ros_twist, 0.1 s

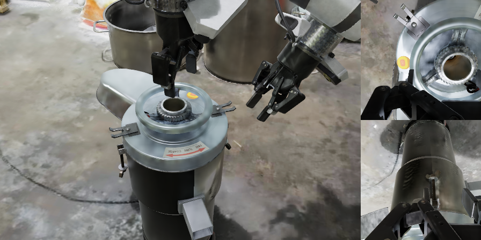R 461 -216 -71, -15 55 -82, -97 -25 1, 48. L 440 -46 28, 3 -5 -100, -82 56 -5, 83. Camera -130 -3 428, 75 -5 -66, -8 -100 -1

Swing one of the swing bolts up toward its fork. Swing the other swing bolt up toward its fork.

right_twist: {linear: {x: -0.005, y: 0.021, z: -0.019}, angular: {x: 0.05, y: 0.01, z: 0.00}}
right_gripper: {position: 0.048}
left_twist: {linear: {x: -0.032, y: 0.141, z: -0.007}, angular: {x: -0.24, y: 0.07, z: 0.69}}
left_gripper: {position: 0.048}
